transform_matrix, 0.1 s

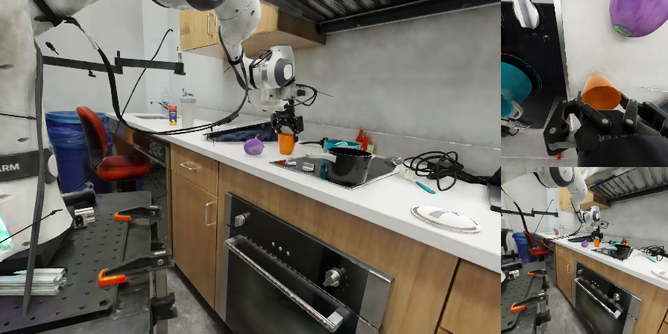R 721 389 52, 25 9 -97, -35 94 0, 83. Camera 209 -476 201, 37 89 -26, 93 -36 6
matrix: -0.904 -0.351 0.246 0.721 -0.339 0.937 0.091 0.389 -0.262 -0.001 -0.965 0.052; gripper: 0.083

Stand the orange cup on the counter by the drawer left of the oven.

matrix: -0.906 -0.350 0.237 0.719 -0.339 0.937 0.089 0.389 -0.253 0.001 -0.967 0.057; gripper: 0.089
